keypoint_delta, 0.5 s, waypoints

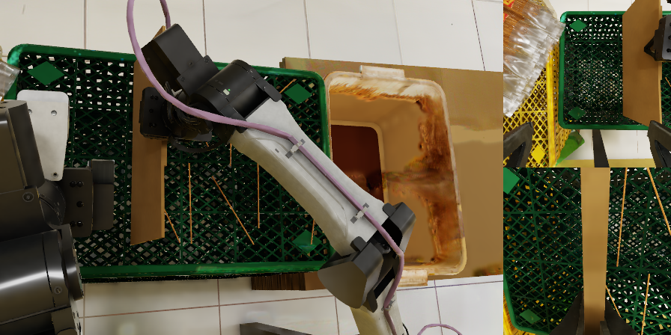R 67 731 246, -24 96 15, 97 23 4, 6. L -67 541 112, -3 88 47, 100 0 6, 90. Camera 862, 28 93 24, 96 -29 0

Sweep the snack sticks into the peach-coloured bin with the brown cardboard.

R494517503502500502490498502 L500500500
